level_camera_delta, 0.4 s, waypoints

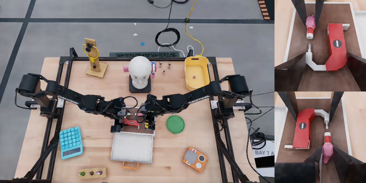R 12 969 295, -63 77 5, 9 1 100, 17. L -66 973 273, 64 77 -6, -8 -1 -100, 64. Camera 1031, -1 91 40, 100 1 0

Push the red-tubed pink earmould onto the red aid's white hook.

R496502500501500501483 L500500500500500500459
